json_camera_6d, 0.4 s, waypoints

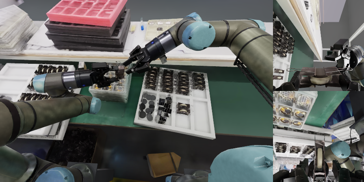R -41 -104 547, -82 47 32, 26 82 -51, 47. L -88 -79 562, 96 -17 21, 8 -55 -83, 71. Camera 753, -3 -53 -85
{"right": {"position": [-0.041, -0.104, 0.547], "rotation": [0.503, 0.337, 0.796, 0.264, 0.817, -0.513], "gripper": 0.047}, "left": {"position": [-0.088, -0.079, 0.562], "rotation": [-0.259, -0.815, 0.519, 0.078, -0.553, -0.829], "gripper": 0.071}}

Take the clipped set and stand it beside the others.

{"right": {"position": [-0.066, -0.086, 0.561], "rotation": [0.508, 0.338, 0.792, 0.264, 0.815, -0.517], "gripper": 0.042}, "left": {"position": [-0.087, -0.079, 0.561], "rotation": [-0.264, -0.815, 0.516, 0.084, -0.553, -0.829], "gripper": 0.031}}
